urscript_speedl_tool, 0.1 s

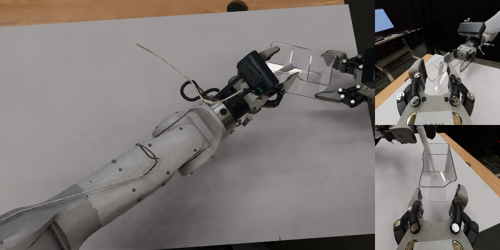R 273 869 327, -94 25 22, 23 0 97, 66. L 182 786 322, 78 -1 62, 62 15 -77, 51. Camera 921, 0 97 25, 100 0 0

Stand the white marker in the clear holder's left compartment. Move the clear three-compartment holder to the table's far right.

speedl(in_tool([0.000, 0.000, 0.000, 0.00, 0.00, 0.00]), a=5) # right
rq_move(164) # right
speedl(in_tool([0.005, 0.026, 0.004, -0.03, -0.22, 0.12]), a=5) # left
rq_move(152) # left
